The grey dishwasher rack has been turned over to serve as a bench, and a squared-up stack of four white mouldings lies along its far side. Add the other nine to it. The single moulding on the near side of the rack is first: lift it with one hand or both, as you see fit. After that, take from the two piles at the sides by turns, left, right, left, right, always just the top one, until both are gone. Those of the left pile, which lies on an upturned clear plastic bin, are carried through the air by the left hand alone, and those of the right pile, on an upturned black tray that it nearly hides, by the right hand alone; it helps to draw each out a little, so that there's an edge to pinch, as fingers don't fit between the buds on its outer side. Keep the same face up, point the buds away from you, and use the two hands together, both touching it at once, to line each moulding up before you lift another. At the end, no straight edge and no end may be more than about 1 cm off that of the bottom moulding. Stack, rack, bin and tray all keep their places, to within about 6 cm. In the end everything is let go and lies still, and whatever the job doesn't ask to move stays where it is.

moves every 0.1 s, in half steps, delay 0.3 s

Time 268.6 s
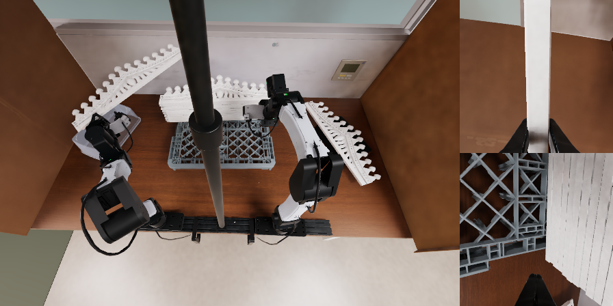C561 R535668380486583554499445584000 L378647369448496585508599510013

L584476517510522497490
L582478517510520497490
L582478517508520499490
L580480518506520500490
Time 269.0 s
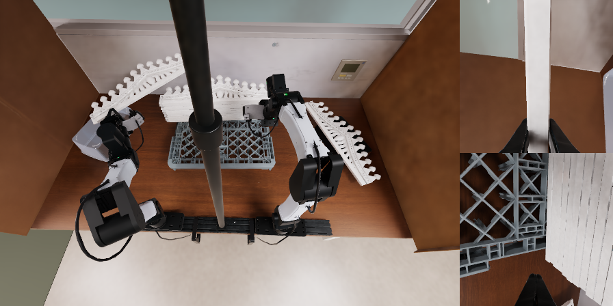C561 R535668380486583554499445584000 L391648375461496592509599508013

L574482518506518502490
L574480522506518502490
L576480526504520502490
L572472526506518503490
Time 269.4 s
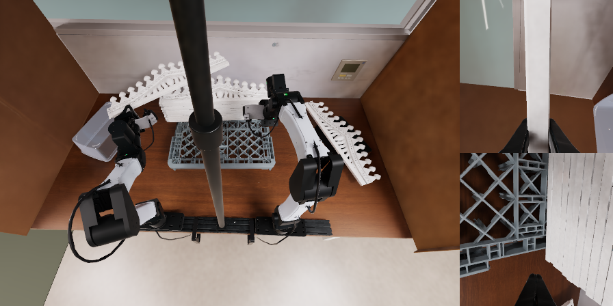C561 R535668380486583554499445584000 L405648380475497597509599506013

L573462528510520503490
L577456532510520503490
L575454530512520501490
L577450530512520501490
